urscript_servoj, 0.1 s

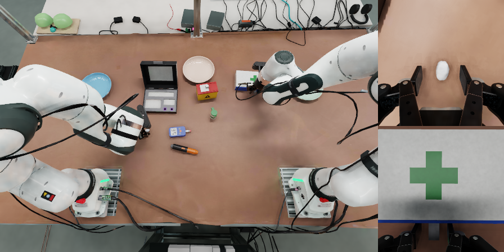R joints 16 25 4 -133 -19 164 43, 512 -335 23, 14 -1 -99, -11 -99 0, 42. L joints -24 15 -23 -151 -116 180 137, 286 296 20, 11 -24 -97, -92 -40 0, 56. Camera -11 32 940, 33 2 -95, -1 -100 -3
servoj([0.2762, 0.4425, 0.0623, -2.3168, -0.3297, 2.8666, 0.7459]) # right
rq_move(134) # right
servoj([-0.4118, 0.2686, -0.3977, -2.6439, -2.0248, 3.1387, 2.3839]) # left
rq_move(93) # left

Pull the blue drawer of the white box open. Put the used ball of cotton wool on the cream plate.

servoj([0.2754, 0.4356, 0.0639, -2.3214, -0.3285, 2.8644, 0.7452]) # right
rq_move(145) # right
servoj([-0.4092, 0.2673, -0.3991, -2.6451, -2.0224, 3.1357, 2.3828]) # left
rq_move(105) # left
